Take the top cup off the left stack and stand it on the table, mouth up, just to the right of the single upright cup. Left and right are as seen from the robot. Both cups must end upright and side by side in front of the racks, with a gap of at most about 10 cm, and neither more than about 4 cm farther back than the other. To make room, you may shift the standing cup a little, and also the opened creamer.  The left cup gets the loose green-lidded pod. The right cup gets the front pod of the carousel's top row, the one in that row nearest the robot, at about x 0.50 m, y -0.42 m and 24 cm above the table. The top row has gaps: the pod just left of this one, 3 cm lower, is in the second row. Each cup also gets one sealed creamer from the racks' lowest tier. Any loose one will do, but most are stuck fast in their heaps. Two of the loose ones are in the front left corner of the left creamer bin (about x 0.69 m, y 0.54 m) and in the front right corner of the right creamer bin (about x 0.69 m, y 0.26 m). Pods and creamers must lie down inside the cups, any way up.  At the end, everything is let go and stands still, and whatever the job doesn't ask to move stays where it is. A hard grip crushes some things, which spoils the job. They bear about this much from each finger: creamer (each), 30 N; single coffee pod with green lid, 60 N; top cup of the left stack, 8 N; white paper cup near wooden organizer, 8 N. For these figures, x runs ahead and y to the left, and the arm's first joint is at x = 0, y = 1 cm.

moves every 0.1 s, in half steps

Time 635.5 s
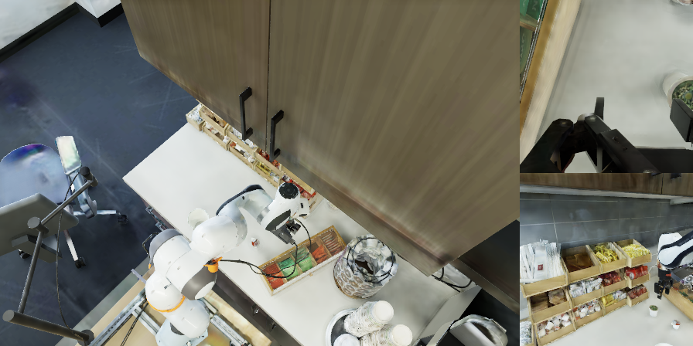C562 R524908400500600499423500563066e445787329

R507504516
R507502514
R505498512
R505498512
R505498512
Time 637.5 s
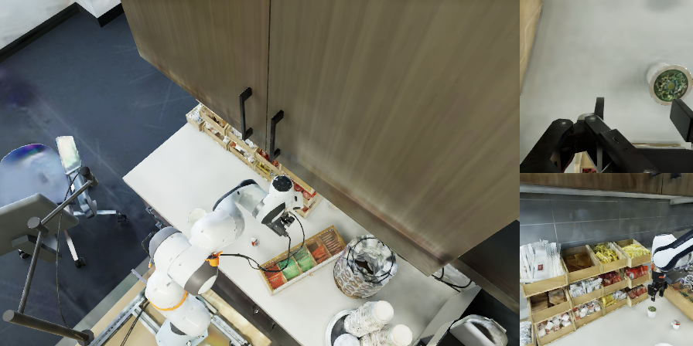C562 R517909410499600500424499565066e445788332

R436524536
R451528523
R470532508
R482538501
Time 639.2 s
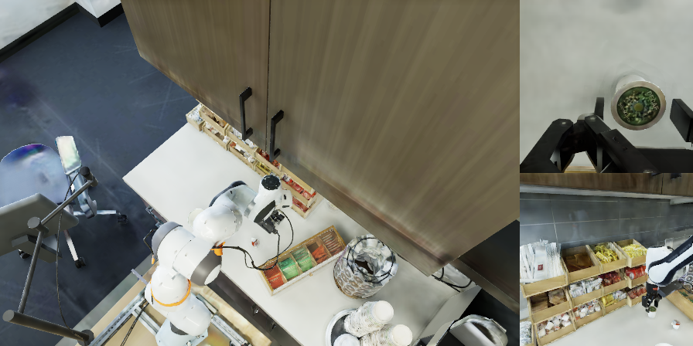C562 R509920415499600500424500565066e447790338

R498496494
R502494494
R502494494
R502494496
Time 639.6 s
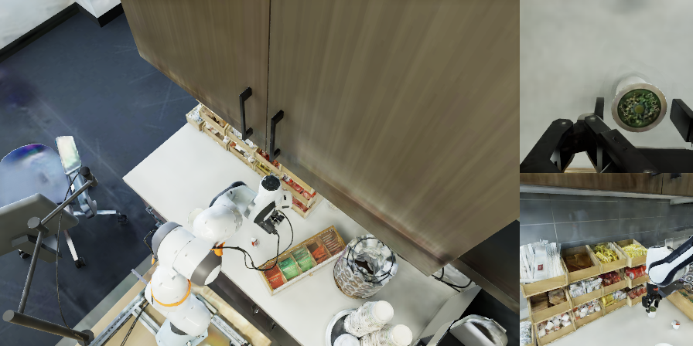C562 R509920415499600500424500565066e447790337

R500494496
R498496498
hold
hold
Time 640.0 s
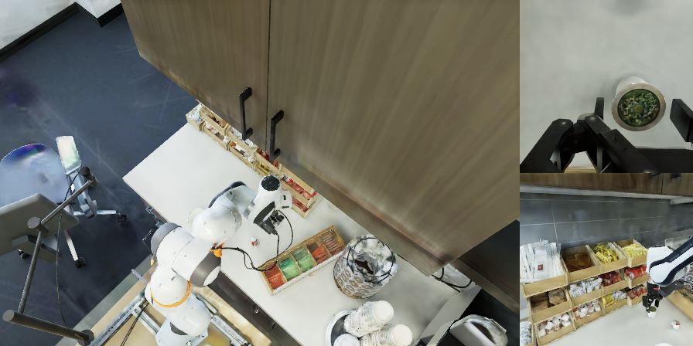C562 R509920414500600500424499565066e447789337

hold
hold
hold
R502500500500498500460
R502500500500498500460
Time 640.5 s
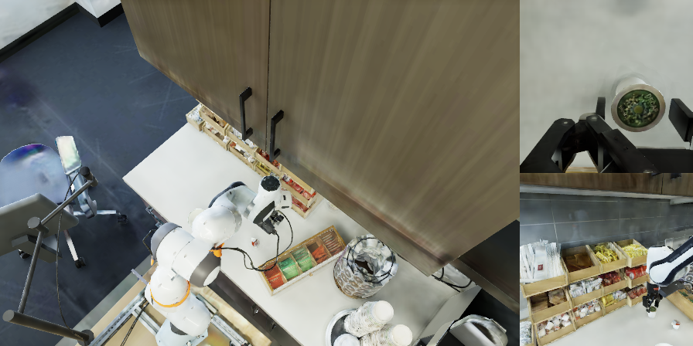C562 R509920414500600500424499565058e447789337

R502500500500498500460
R502500500500498500460
R502502500500498500460
R502502500498498500460
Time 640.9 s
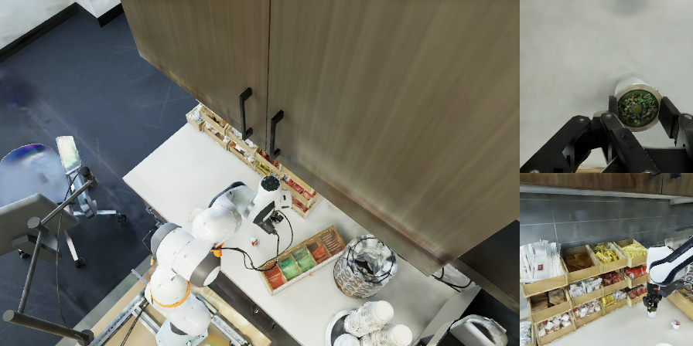C562 R509920414500600500424499565044e447789336

R502488500498498500460
R502474500
R496444498
R490418499
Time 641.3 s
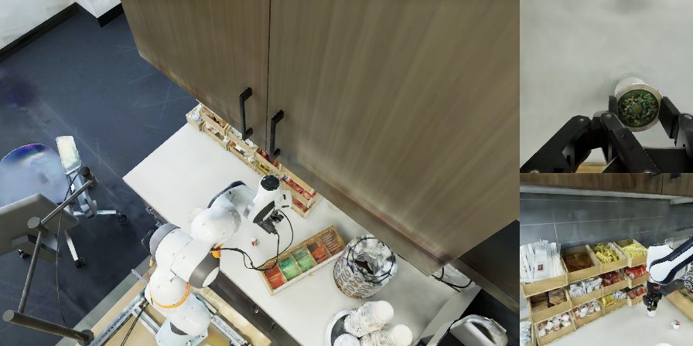C562 R509917415500600501423499564044e445789335

R472396494
R453384493
R415386487
R383392483
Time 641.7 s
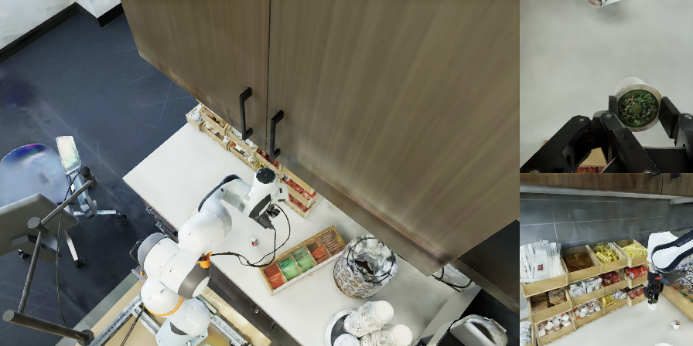C562 R502902415499600501422499563044e438786326

R352402477
R334410470
R326422467
R323430465
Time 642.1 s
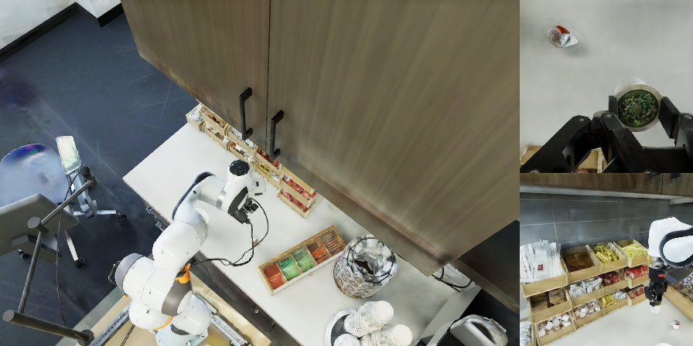C562 R480889413501600500422501562044e427785313

R319448465500506502490
R320464467500506502490
R338484470500506502490
R356496471500506504490
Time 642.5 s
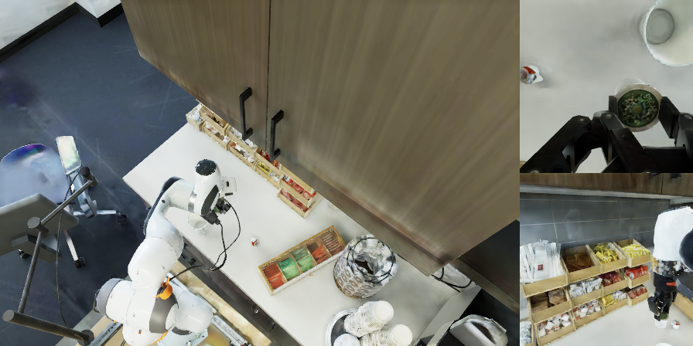C562 R455884410502600500422502562044e418787300

R386502475500506504490
R407502480500506506490
R429500486500506506490
R439498490500506506490
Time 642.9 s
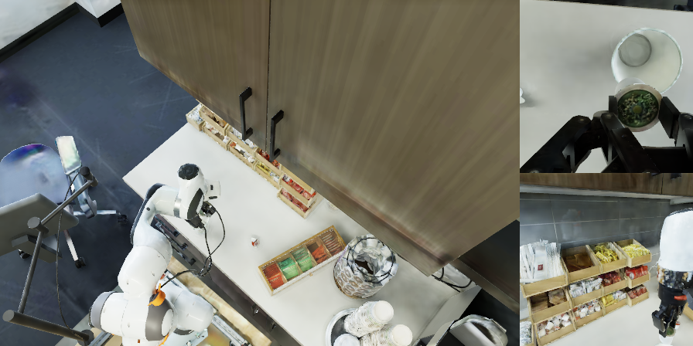C562 R443885408502600500422501563044e415788294

R451496493500506506490
R458494495498506506490
R464494496498504506490
R466494496498504506490
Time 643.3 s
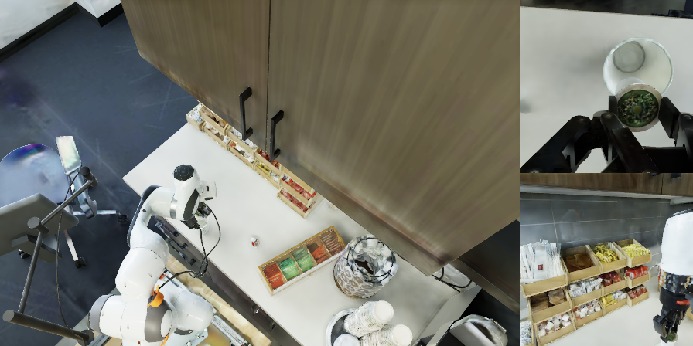C562 R440885407502600500422501563044e414789293

R470492496498504506490
R472492496498504506490
R476492498500504504490
R476492498500504504490
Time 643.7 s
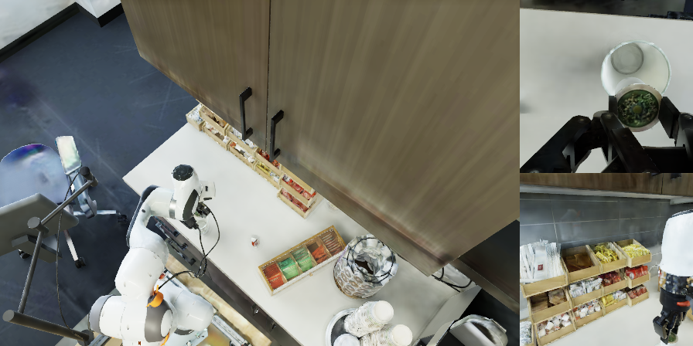C562 R439886407502600500422501563044e414789293

R478492497500504504490
R482492497
R488494497
R494496498
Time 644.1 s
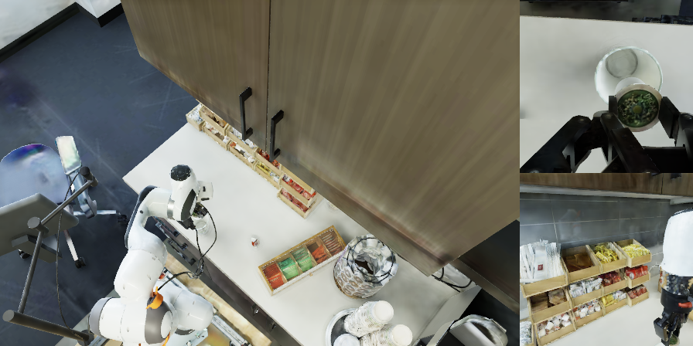C562 R436885407501600501423500564044e414789291

hold
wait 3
R502512500
R502522500
R500542500
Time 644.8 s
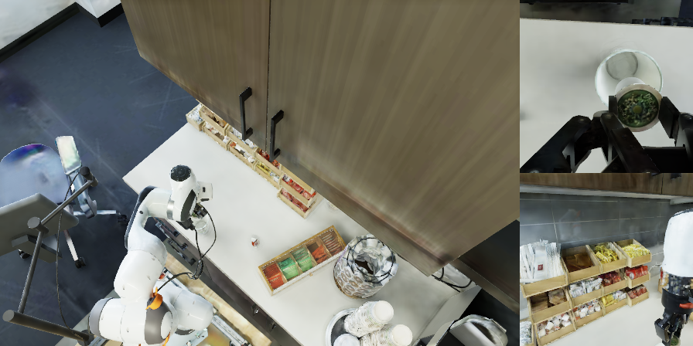C562 R436886406500600500424500564044e414789291

R500558502
R501570508
R501574512
R501570514
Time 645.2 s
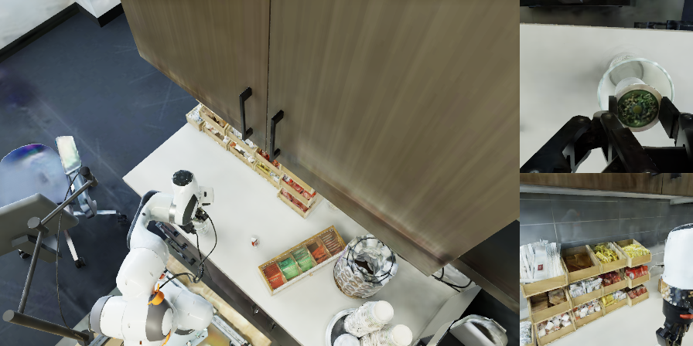C562 R436894404500600499424501565044e415789293

R499564516
R499554516
R499546516
R499538516
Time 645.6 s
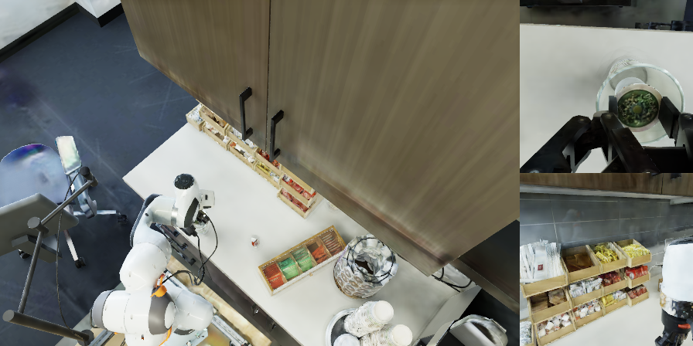C562 R436900404500600499424501564044e416787297

R499532514
R499528514
R499524514
R501518514
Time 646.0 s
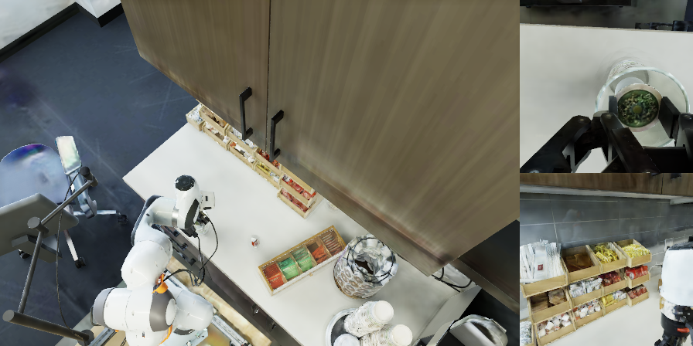C562 R436903405500600498424501564043e417787298

R501514514
R501512514
R501512514
R501512514
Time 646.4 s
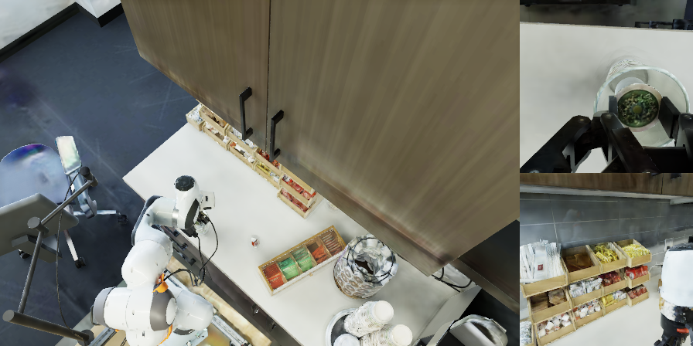C562 R436903405500600499424501564043e417787299

R501510510
R501508508
R500504504
hold
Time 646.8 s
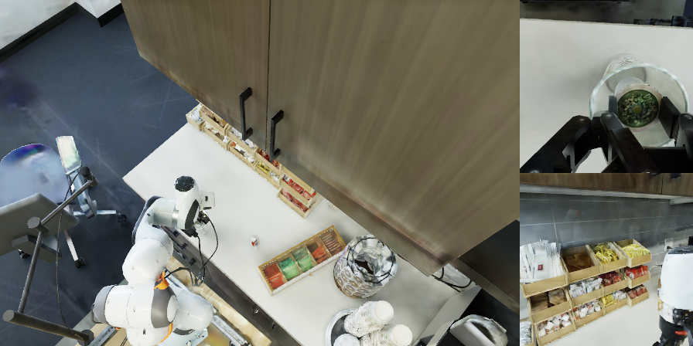C562 R436905406500600500423500564043e417787300

hold
hold
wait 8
R502498500500500500514
R500498500500500500505
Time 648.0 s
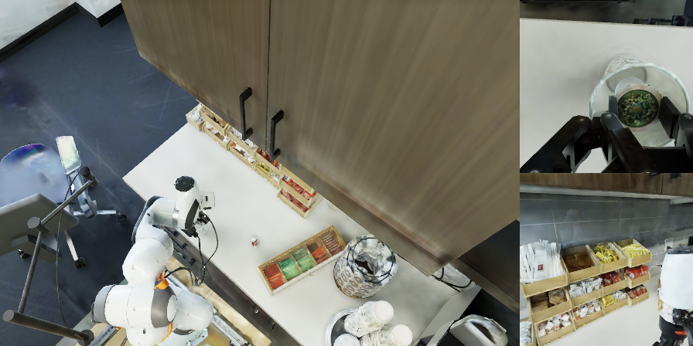C562 R436905406500600500423500564043e417787300

R500498500500500500505
hold
hold
hold
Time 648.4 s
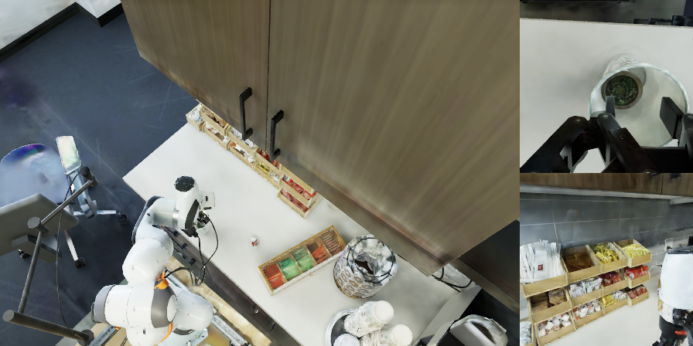C562 R436905406500600500423500564048e417787300

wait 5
R500486500
R500472500
R500442500
R500418496
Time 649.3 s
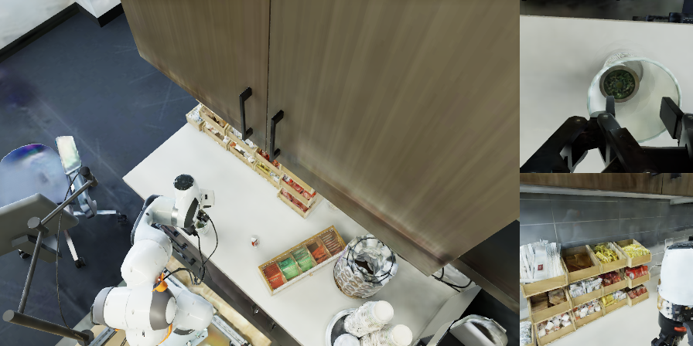C562 R436901407501600501423500564048e416787299

R497416522502502500500
R495424550508502499500
R490452599514504497500
R487480637518506497500
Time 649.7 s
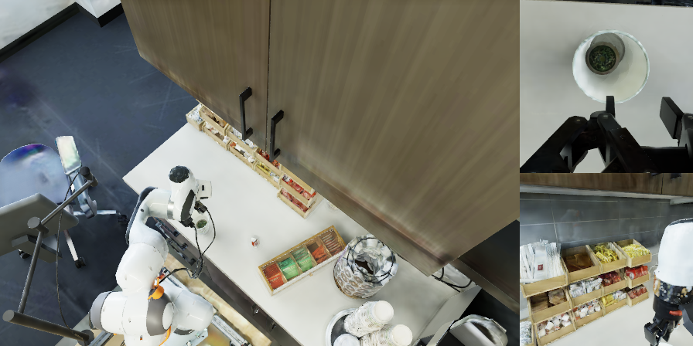C562 R434888416502600509424496565048e415788298

R483502671522506495500
R484518691524506494500
R487524699524506494500
R487526705524506494500
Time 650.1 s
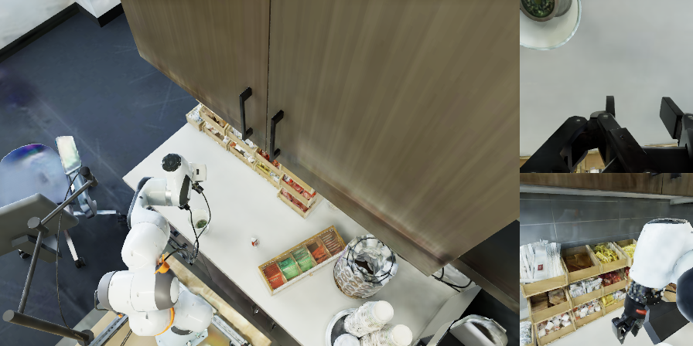C562 R431887441507597524426489567048e419785313

R485524707524506494500
R483522709526504494500
R479522712528504496500
R477522712528504498500
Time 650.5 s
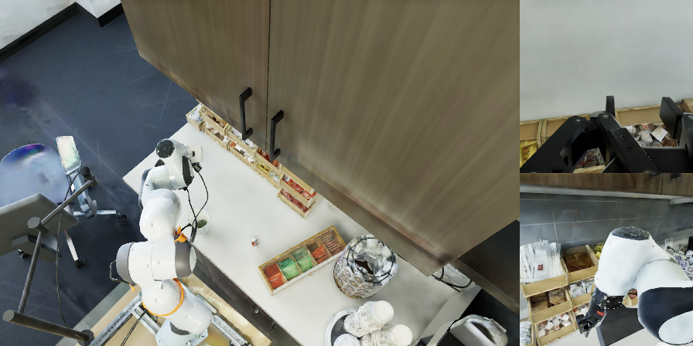C562 R430886468514592537427484567048e428787334

R479528710530502498500
R481534710532500496500
R486552695534494492500
R493568681535488488500
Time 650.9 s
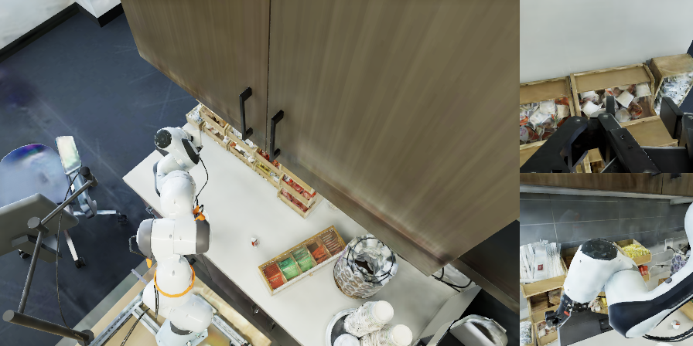C562 R429886496518583553427475563048e437795353

R504584656535482484500
R509592638535478480500
R509588610531476480500
R504582590527476480500
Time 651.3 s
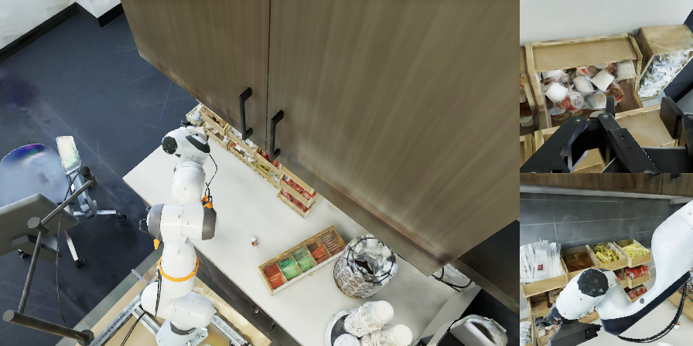C562 R432894512520571567420472553048e440805367

R496568568521480485500
R491558555515482487500
R487548541511486489500
R484544533507486492500
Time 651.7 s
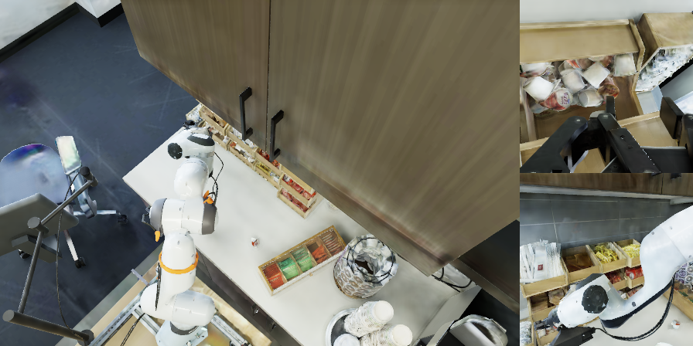C562 R435899521520562576415472545048e439812374

R483544523505488492500
R483544517504488494500
R483544511502490494500
R482542507498490496500
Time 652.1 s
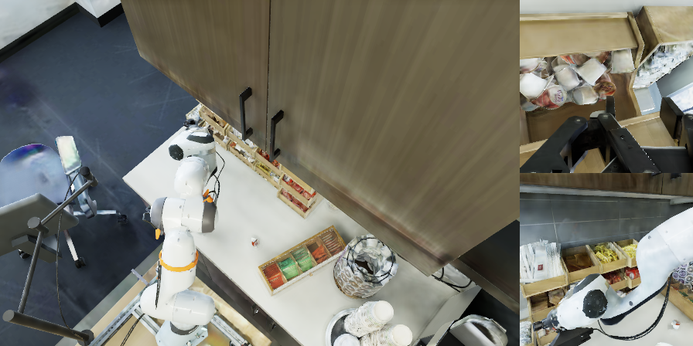C562 R435899523520559578414472543048e439814376

R480540503498492496500
R480540499496492496500
R482540499496492496500
R482540497496492496500
